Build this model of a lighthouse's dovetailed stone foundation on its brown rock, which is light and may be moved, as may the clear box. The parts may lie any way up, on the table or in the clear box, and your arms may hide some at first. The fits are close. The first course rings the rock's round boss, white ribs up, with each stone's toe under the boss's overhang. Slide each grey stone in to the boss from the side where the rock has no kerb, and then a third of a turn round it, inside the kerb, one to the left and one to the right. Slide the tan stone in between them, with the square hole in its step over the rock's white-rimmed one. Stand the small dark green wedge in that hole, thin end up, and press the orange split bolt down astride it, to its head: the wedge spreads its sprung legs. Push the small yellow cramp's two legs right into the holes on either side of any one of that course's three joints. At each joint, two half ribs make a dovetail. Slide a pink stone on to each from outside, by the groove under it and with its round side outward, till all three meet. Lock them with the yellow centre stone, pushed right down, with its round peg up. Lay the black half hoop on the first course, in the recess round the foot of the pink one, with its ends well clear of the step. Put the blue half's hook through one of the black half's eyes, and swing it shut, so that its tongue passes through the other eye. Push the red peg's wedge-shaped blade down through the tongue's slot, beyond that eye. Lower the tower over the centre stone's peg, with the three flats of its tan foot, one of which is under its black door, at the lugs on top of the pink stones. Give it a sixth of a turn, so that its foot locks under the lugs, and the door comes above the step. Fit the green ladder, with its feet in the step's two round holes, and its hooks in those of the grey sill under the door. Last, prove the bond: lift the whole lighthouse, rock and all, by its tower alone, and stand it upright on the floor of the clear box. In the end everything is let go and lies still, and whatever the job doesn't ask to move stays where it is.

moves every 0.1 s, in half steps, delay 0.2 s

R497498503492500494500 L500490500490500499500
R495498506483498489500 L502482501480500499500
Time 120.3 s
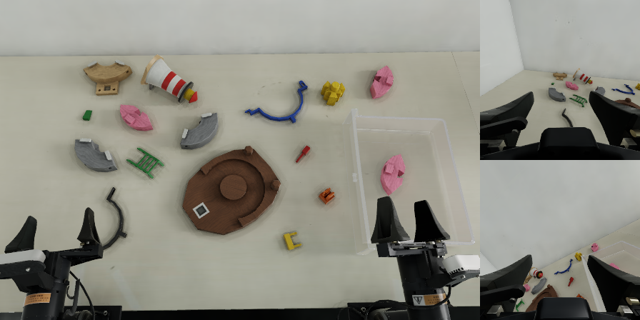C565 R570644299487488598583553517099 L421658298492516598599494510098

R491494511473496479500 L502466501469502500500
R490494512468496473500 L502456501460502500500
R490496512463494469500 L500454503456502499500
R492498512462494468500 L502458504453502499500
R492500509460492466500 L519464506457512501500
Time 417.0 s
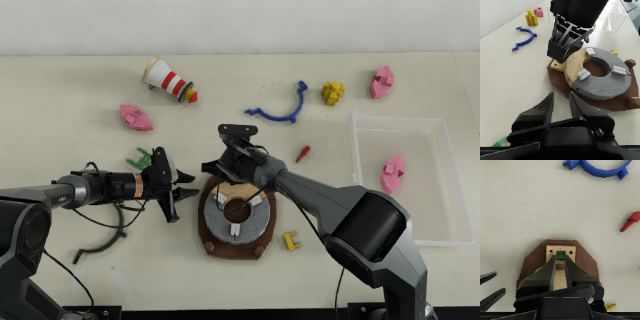C565 R500698334495597526600505498016 L476696323574564522530499405026

R502508504
R502504504
R502502504
R502502504
R502502504
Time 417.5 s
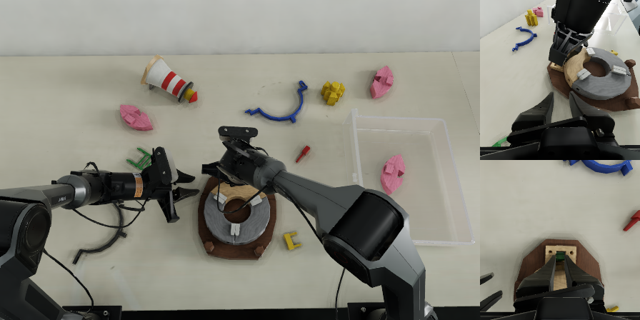C565 R501700334495597525600506497016 L476696323574564522530498405026

R502502504
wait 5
R500500500500502500514 L485484521506492502500
R500500500500502500510 L471468543512482505500
R500500500500500500506 L457456563519474508500
L448448576523468509500
L453450570522470508500
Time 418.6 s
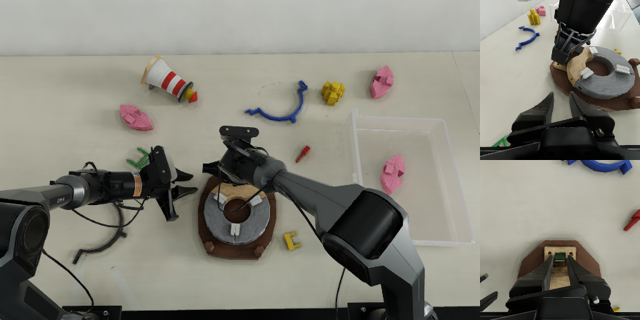C565 R501700334496597525600506496026 L472694328569565531537505407026

R497482495 L450448568522470508500
R496468489 L444446568522470508500
R498462487 L447446562520472507500
R502462488498494499500 L441444560520470507500
R508464488498488496500 L436440556521468510500
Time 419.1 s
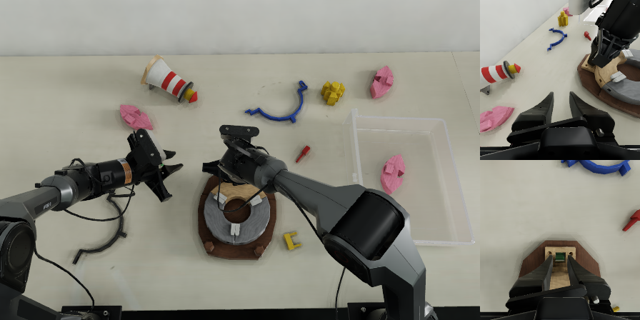C565 R501698334495596526600506496026 L464688339558565549552516416026

R509470487497486495500 L437442552519470508500
R516476487497478492500 L434440549519468508500
R522480490496472489500 L430436545518466507500
R525484490496472489500 L434440541518468507500
R532490490496470486500 L428436536516468506500
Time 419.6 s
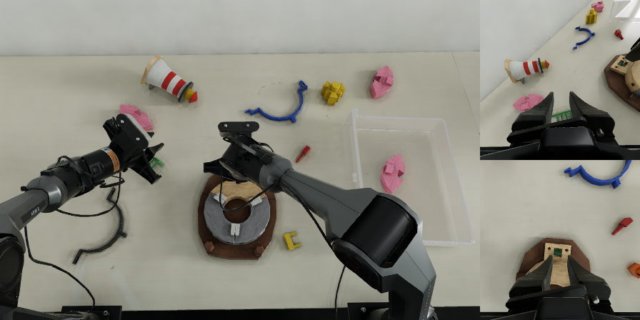C565 R503693333496597526600502508026 L452681348542563565567527431026

R535492490495468485500 L423434532516466506500
R532492490495470485500 L427436527513468506500
R533492489495470485507 L424436522513466506500
R535492490495468485507 L420434516513464506500
R532494490496470486500 L426438513512466505500
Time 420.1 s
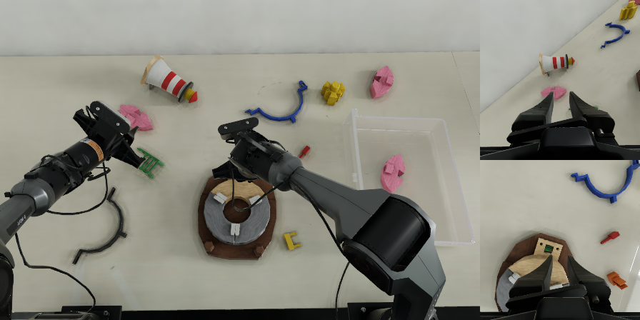C565 R508691333499597523596494529029 L439673353523560576578535448026

R535494490496468486500 L424438506510466503500
R535494490495466485500 L419436499509464502500
R533494492496468486500 L426440497510466501500
R533494492495466485506 L425440489508464499500
R536496491495466485506 L423440482507462498500
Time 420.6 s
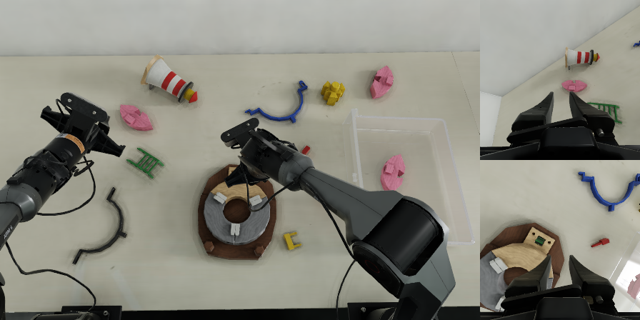C565 R513690333502598521586487549032 L424665354503558581586540469026

R532496490493468486500 L432444481507466498500
R535496490493468486500 L431446473505464494500
R536496489495464485500 L429446463502462491500
R530496489495470488500 L439450466502468494500
R533496489493468486505 L444454455499468492500
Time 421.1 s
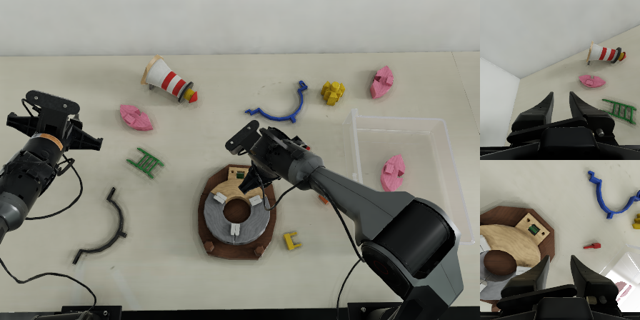C565 R519690333506598519571483568037 L410658349484559579592538491026

R535496490493464486505 L446456446499464489500
R530496489495468488500 L455460454498470490500
R532498488493466486500 L461464443496470486500
R534498487493464486500 L466466432494470482500
R530498489495470488500 L476470442497476485500
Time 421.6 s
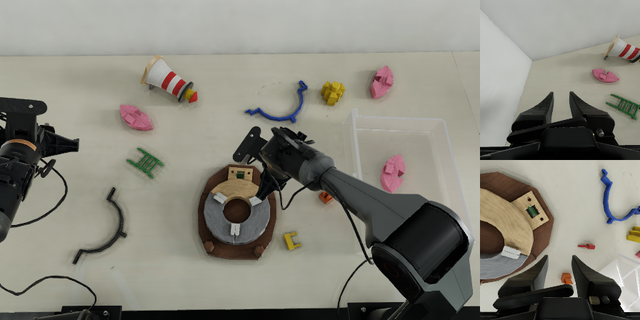C565 R524690332509598518553480583041 L401654340472565571595531509026

R532498490493468486506 L489474438496478480500
R533498489493464486505 L499476431494478476500
R529498488493470489500 L501476440494482479500
R529498488492468488500 L514480438494488476500
R532500488492466488500 L526482433495490472500
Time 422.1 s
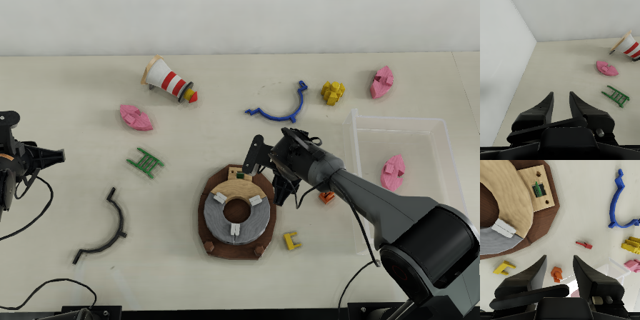C565 R530690330513598516529481594046 L399653325472576559596517524026

R529500488493468489500 L527482444497492476500
R531500485492464488500 L532490451497496476500
R534500485490460487500 L533496455497498476500
R539500486489454485500 L524494468500498484500
R540502484489452485500 L513494482501498493500
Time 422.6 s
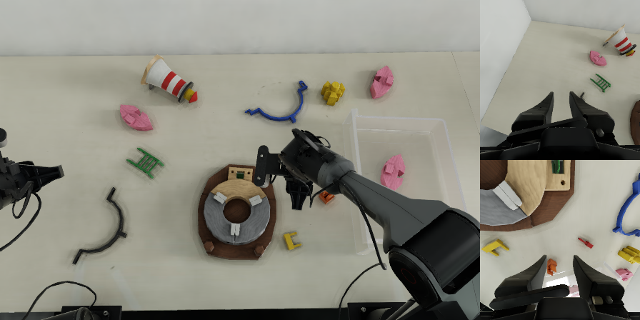C565 R535690328517598514507484599046 L405652314483583554596502527026

R540504484488452487500 L501494493
R538504483488450487500 L497492495
R537506484488450487500 L495490496
R536506483489450488500 L497490497
R524504487491466492500 L497492497
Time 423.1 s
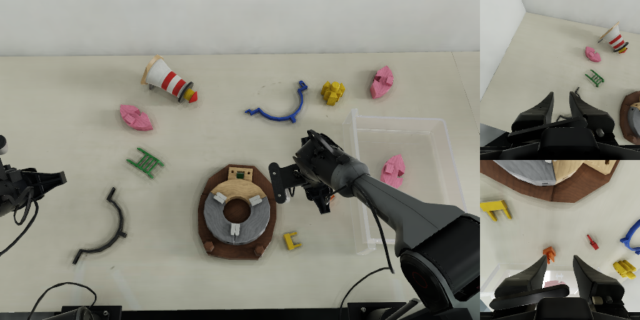C565 R544692325522597512470495595046 L407653312486584553596499527026

R520504488492470494500 L498494499
R519506490494472495500 L497496500
R519506487494472495500
R515504489495480496500
R512506492495484496500
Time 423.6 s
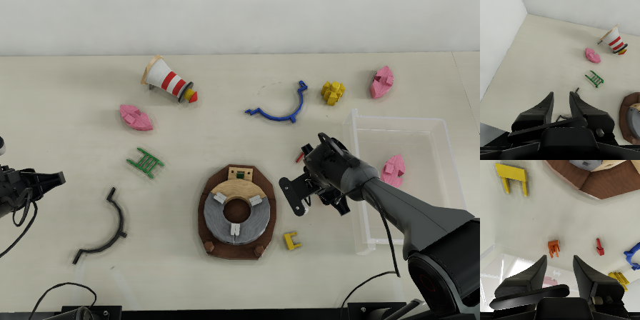C565 R548693323524596512451502587046 L407652312486583554596499528026

R512508492495486496500
R514510493495484496500
R515512492495484496500
R511510493497488497500
R505506494497492497500
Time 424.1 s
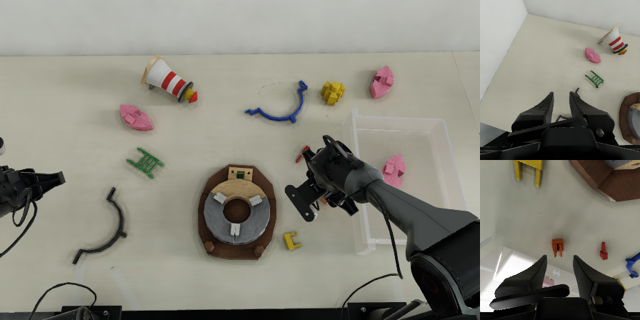C565 R550694323525596512444505583046 L407652312486583554596499528026

R502504494
R502502494
R502502494
R502502494
R502502494
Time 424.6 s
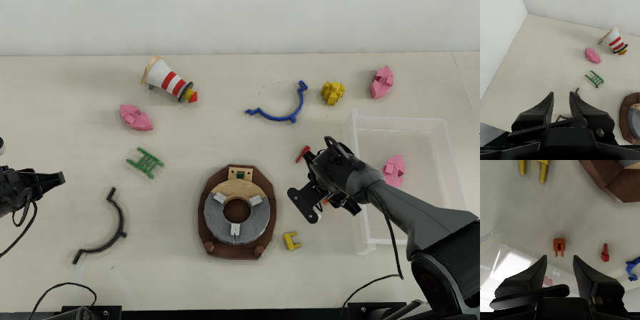C565 R550695323525596512441505581046 L407652312486583554596499528026

R501502496
hold
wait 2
R497520497500498500500
R495534496500496500500
R494542498
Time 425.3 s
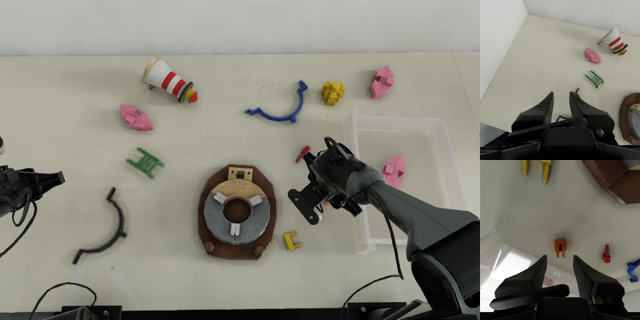C565 R551696322525596511440506580046 L407652312486583554596499528026

R496538502
R499532504
R502526504
R502524504
R502516501
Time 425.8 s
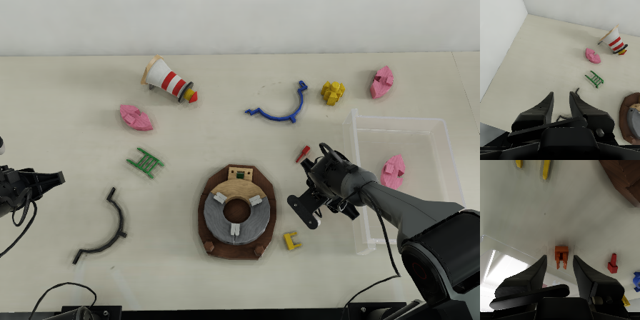C565 R551703322525596512439506579046 L407652312486583554596499528026

R503516503
R505516504
R505520504
R506518502
R504512501
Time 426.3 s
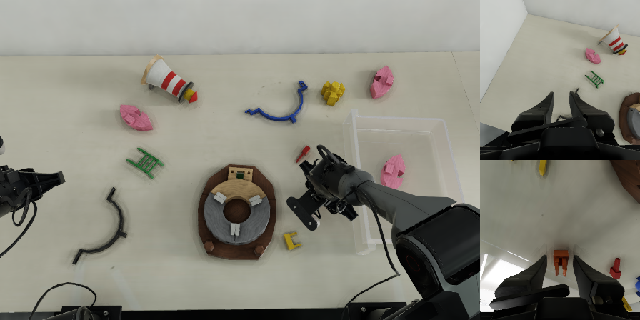C565 R551706322525596512438506578046 L407652312486583554596499528026

R504508501
R503504503
R503504500
R503504500500502500468
R503504500500502500468
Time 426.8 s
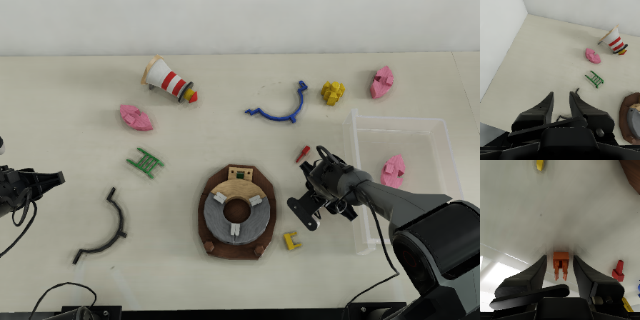C565 R551707322525596512438506578046 L407652312486583554596499528026

R502504501500502500483
R500502500500502500490
R501502498500500500490
R501502498500500500490
hold
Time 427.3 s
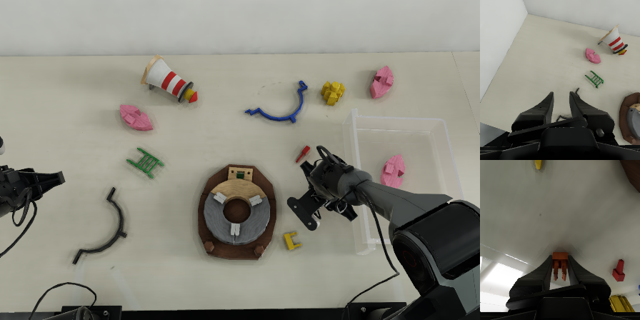C565 R551707322525596512439506579026 L407652312486583554596499528026

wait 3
R500484500 L495492512505506510500
R498466499499502502490 L492484525508512518500
R492460485495510509490 L487482539512520529500
R482454474494520516490 L488484548514526536500
R470458464491528523490 L494488553514530539500
R464460456488532529490 L500494552513532537500
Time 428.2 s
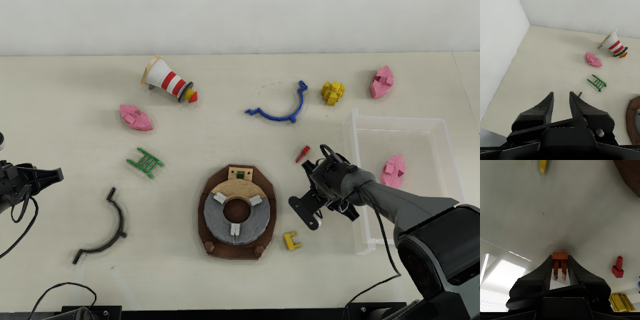C565 R551703321522597510442505581026 L405648317480577561597508521026

R458462454486534532490 L507500551511532536505
R454462453484534534490 L512500550511534536505
R449462452484532534490 L521500547513534534500
R445460450483530535490 L526500546513536534500
R442458453484528537490 L535502543513536534500
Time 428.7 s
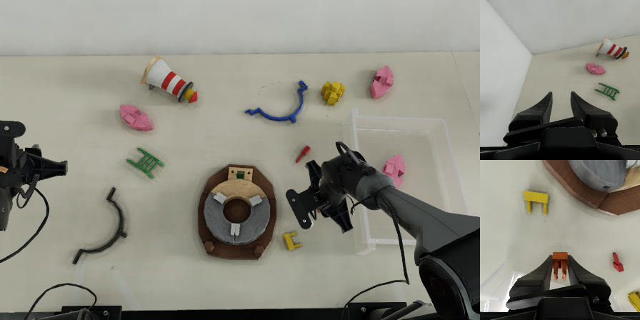C565 R544697313503600499462502592026 L405646327477564574595531503031

R440456454483528538490 L540502542513538534500
R437452457485526540490 L548502539512538532505
R434448460483526541490 L554502535514538530505
R433444464485524542490 L559504532515540529500
R434440467485524542490 L563506528514540527500
